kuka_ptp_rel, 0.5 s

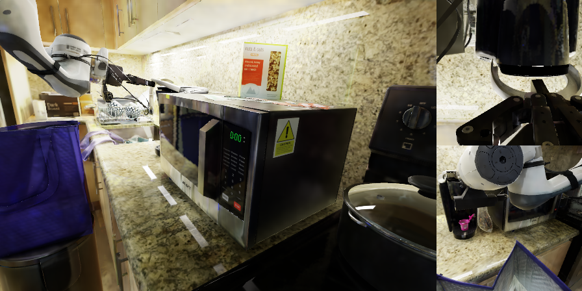R joints 16 35 27 -80 -108 122 110, 792 363 314, 95 -26 -18, 27 96 -1, 0. Camera 318 -450 328, 71 65 -28, 68 -73 5

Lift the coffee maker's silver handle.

PTP_REL {A1 0.06, A2 0.18, A3 -0.11, A4 3.62, A5 2.09, A6 1.00, A7 -3.90}
GRIP(0.0)
